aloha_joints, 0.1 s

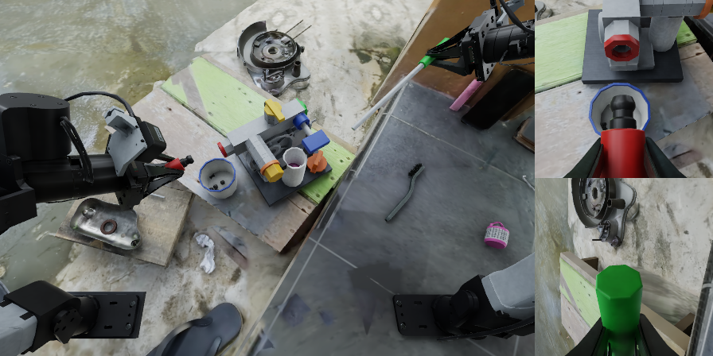R joints -13 113 99 -46 -40 32, 487 -348 319, 51 55 -67, -33 -59 -74, 18. L joints -23 59 40 -25 28 25, 240 163 300, 39 -67 -63, -86 -51 0, 23. Camera 54 0 692, 39 0 -92, 0 -100 0
[-0.397, 1.037, 0.690, -0.441, 0.487, 0.435, 0.24, -0.221, 1.974, 1.722, -0.808, -0.699, 0.552, 0.18]

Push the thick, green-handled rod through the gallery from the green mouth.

[-0.433, 1.091, 0.682, -0.366, 0.455, 0.403, 0.00, -0.216, 2.006, 1.878, -1.153, -0.538, 0.231, 0.00]
